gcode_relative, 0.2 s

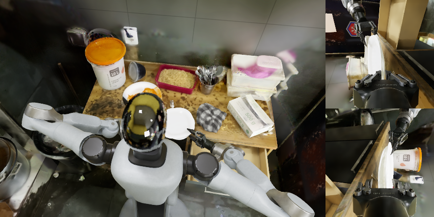R 306 -156 81, 56 78 -28, 16 22 96, 54. L 328 11 78, 36 -89 -27, -10 25 -96, 12. Camera -360 -113 1205, 58 10 -81, 16 -99 0

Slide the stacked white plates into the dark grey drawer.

T1 G91 G1 X2.1 Y3.4 Z-1.0 A0.0 B0.0 C0.0 S54.9
T2 G91 G1 X0.0 Y0.0 Z0.0 A0.0 B0.0 C0.0 S0.0
